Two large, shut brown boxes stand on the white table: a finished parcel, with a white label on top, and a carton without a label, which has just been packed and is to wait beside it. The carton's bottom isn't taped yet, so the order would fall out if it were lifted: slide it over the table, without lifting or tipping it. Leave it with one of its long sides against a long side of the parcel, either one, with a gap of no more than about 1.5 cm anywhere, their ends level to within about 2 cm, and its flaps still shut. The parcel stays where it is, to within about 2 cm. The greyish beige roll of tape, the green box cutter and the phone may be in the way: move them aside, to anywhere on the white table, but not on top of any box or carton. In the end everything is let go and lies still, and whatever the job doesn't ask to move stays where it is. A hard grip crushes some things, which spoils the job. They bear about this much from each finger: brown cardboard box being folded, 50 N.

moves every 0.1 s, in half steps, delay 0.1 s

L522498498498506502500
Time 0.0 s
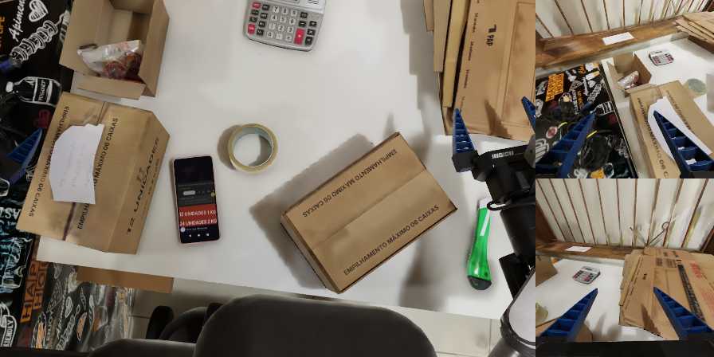C581 R591696306483528595598500517101e570690185 L408697302537558573589500454101e401671193

L544496493496512504500
L585492487495522509491
L613490484493530513491
L633492480491536515487e465468530
L635498480489538515492e456462545
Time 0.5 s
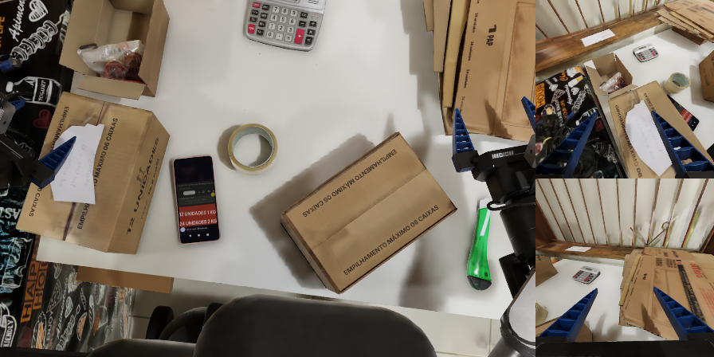C581 R591696306483528595598500517101e570690185 L427695300545564563580503440091e398670197

L636514478489540515488
L635522480489540515492
L633536480489540515488e484482596
L629546481491540515492e495484607
L621564480491540515488
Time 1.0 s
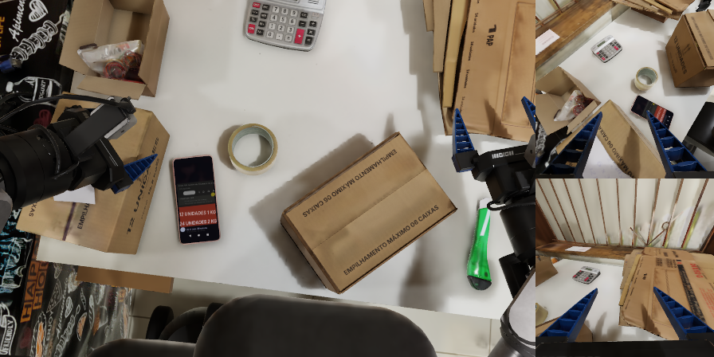C581 R591696306483528595598500517101e570690185 L460701295552576539555505416073e393665215

L617572482489540515492
L615578482489538513489
L613578484491538513493e564520596
L597572484491532511491e561508586
L581560488493528511494
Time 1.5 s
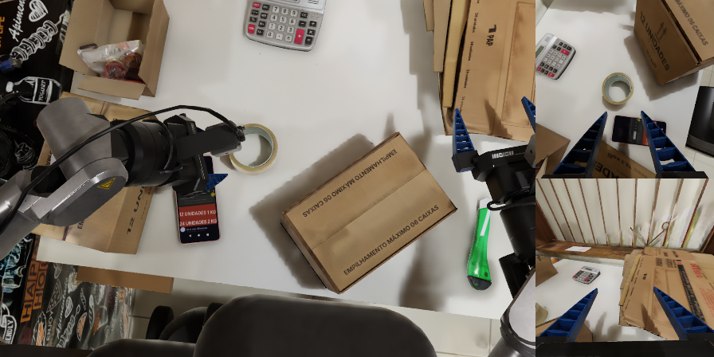C581 R591696306483528595598500517101e570690185 L488721290551585514524502403056e404669239

L557542492495520509495
L538526494498512504500
L516512498e508490519
L506504499e497486512
hold
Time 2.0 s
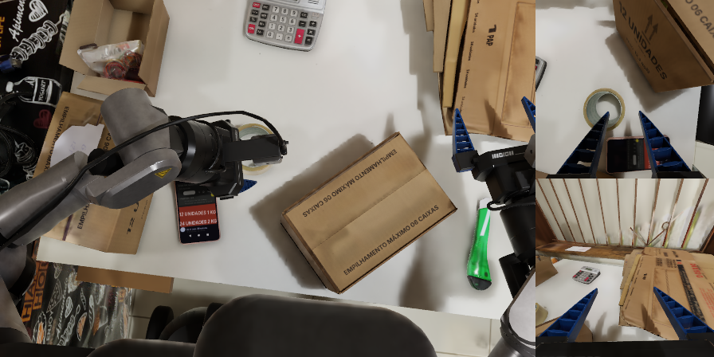C581 R591696306483528595598500517101e570690185 L499729288549587506511500401050e414671248

hold
hold
L506518497
L512536497
L516552494
L514556497
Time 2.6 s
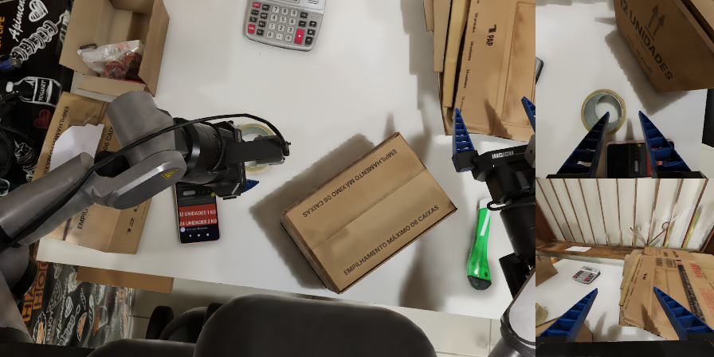C581 R591696306483528595598500517101e570690185 L501733289548587506511501401050e414671249

L510546497e514510499
L508536497
L504518500498500500460
L502504498500500500460
L502498500500502500463
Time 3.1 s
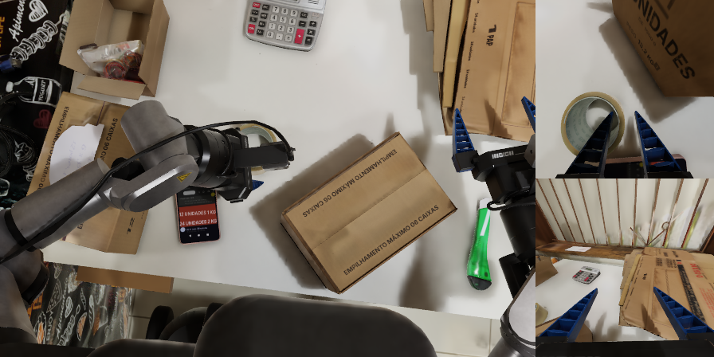C581 R591696306483528595598500517101e570690185 L502742288548587506512500401027e417674248

L502500498500500500483
L500502498500500500489
L500502498500500500489
L500502498500500500489
hold
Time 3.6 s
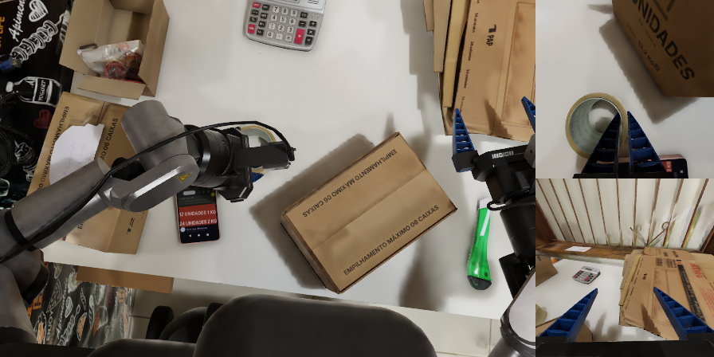C581 R591696306483528595598500517101e570690185 L503742288548587506511501401011e418674248

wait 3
L500482500
L500462500
L522444536
L541438568
L560456596
L568482610
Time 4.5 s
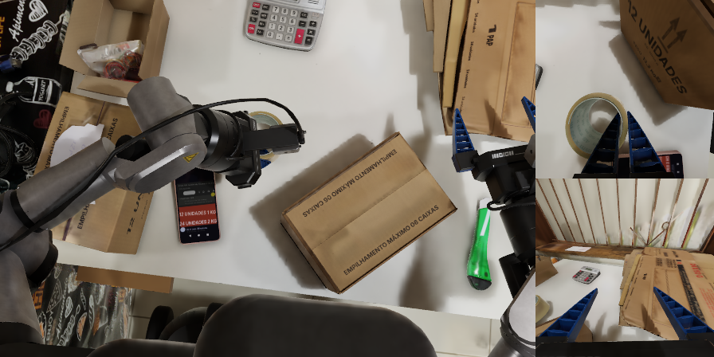C581 R591696306483528595598500517101e570690185 L507733295548588505511499401011e423671255

L563500600
L555506585
L534524555
L522538534
L507540513
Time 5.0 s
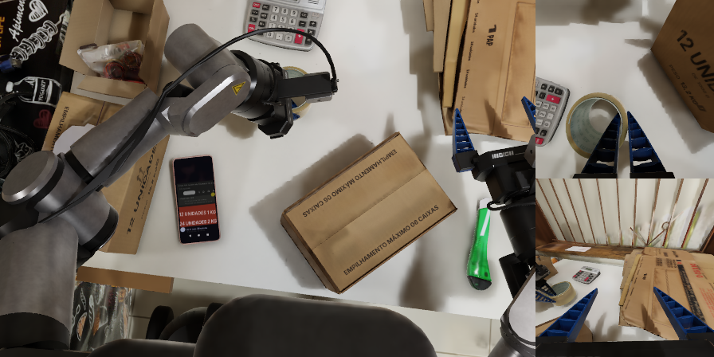C581 R591696306483528595598500517101e570690185 L519737315548587506511500401011e442667265

L505528506
L504512504500500500525
L502504502500500500525
L500498502500500500519
L500496504
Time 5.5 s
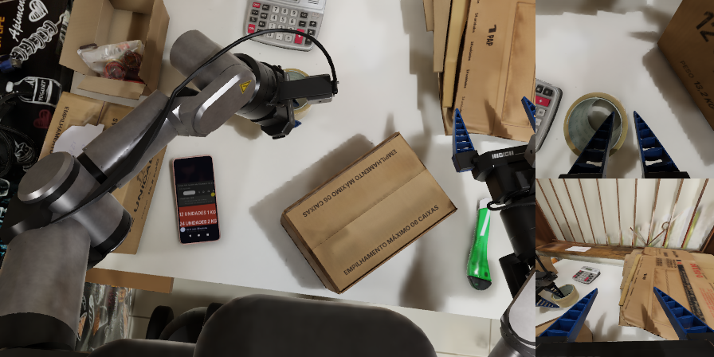C581 R591696306483528595598500517101e570690185 L520742316548588505512499401033e446668265

L500496504
L500496504
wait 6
L500480500
L500458500
L493428495504506502500
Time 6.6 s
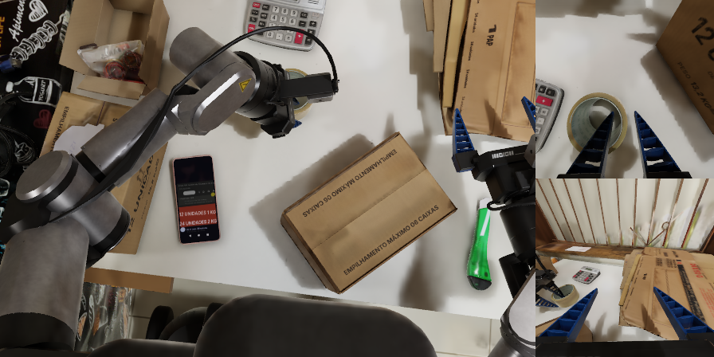C581 R591696306483528595598500517101e570690185 L520739316548588505512499401035e444667266

L484410486504512504500
L464432467511532513512
L447464453518548520512
L440486442519556526515
L440492442519556526509e451454513
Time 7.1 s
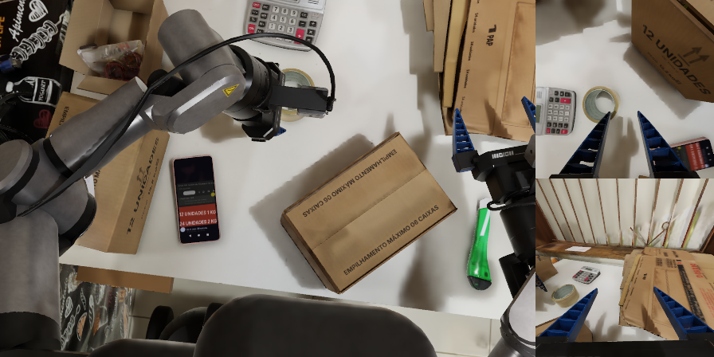C581 R591696306483528595598500517101e570690185 L512724308539592502484509402048e435661268

L444498443521556524514e453446515
L440502448521556526510
L440510444519556526514
L440514442519556526510
L435522436519556526514e468462503
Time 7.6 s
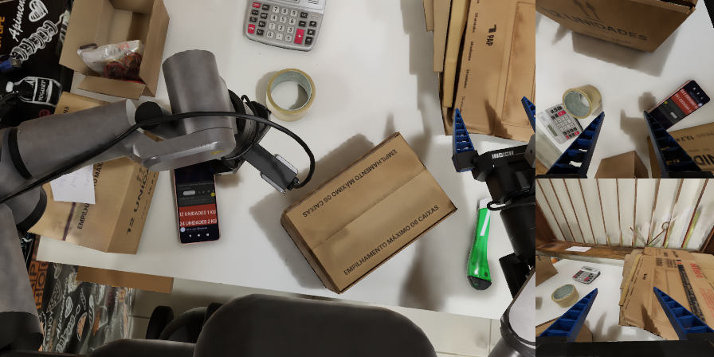C581 R591696306483528595598500517101e570690185 L497724294518598505435516425070e425652270

L433528435519558526510e468458503
L425534435519558526514
L426540429519556526510
L435538436514548523511
L448534443510542519507e498486504
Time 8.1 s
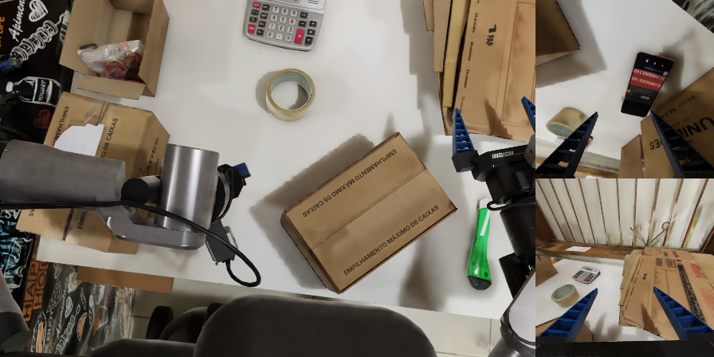C581 R591696306483528595598500517101e570690185 L480731279502598519405507469091e418647269

L464524463507528513506e509476513
L478514478505518510500
L491506491502508504500
L497504492
hold
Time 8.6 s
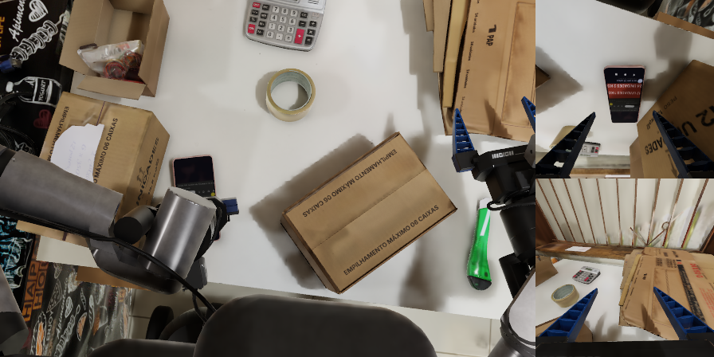C581 R591696306483528595598500517101e570690185 L474735272497597524401500488098e418645269

Le504494504
Le504494504
hold
hold
hold
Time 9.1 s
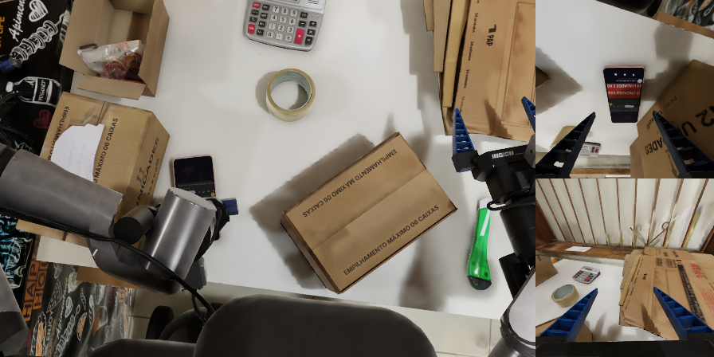C581 R591696306483528595598500517101e570690185 L473735272497597524401500488098e418644270

L498518498500502500500
L496536500500506500500
L494550503
L494556503e512518501
L496546502e514512503
L494534505
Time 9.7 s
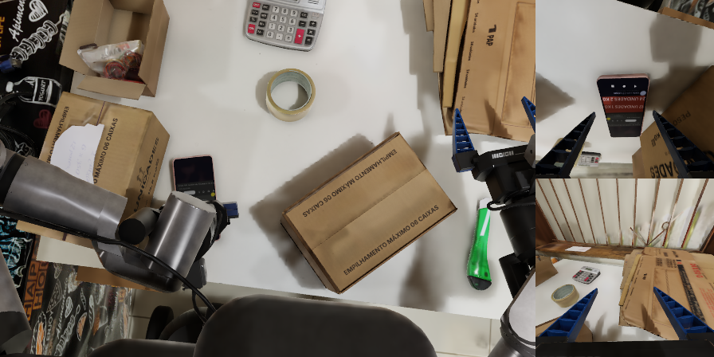C581 R591696306483528595598500517101e570690185 L473745272498597524400500491098e419648269

L499516506500500500460
L496506500500500502460
L498500502500500502460
L498500502500500500460
L498500502500500500460
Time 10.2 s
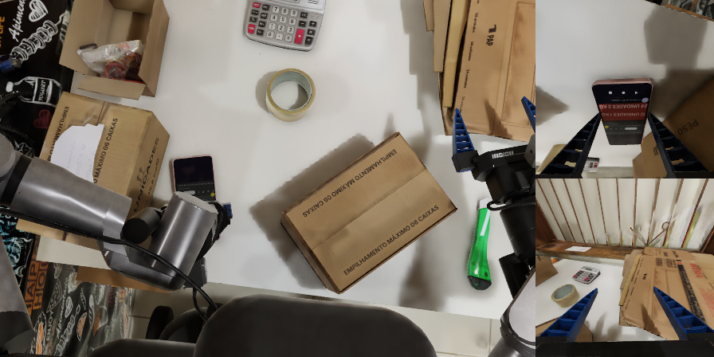C581 R591696306483528595598500517101e570690185 L473748273498597524400500491077e421649269

L498500502502500500460
hold
hold
hold
hold
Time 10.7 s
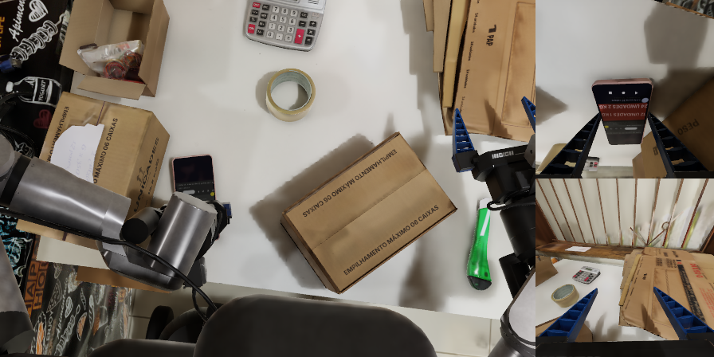C581 R591696306483528595598500517101e570690185 L473748273498597524400500491077e420648269

L500480502
L500460504
L514442541
L526438576
L536454613
L539474629
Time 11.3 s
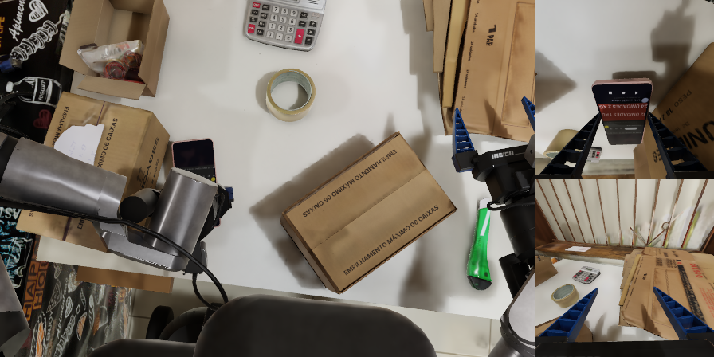C581 R591696306483528595598500517101e570690185 L475738281497597523400499491077e421641272

L536484635
L536486633
L522494634
L512498635
L498512617
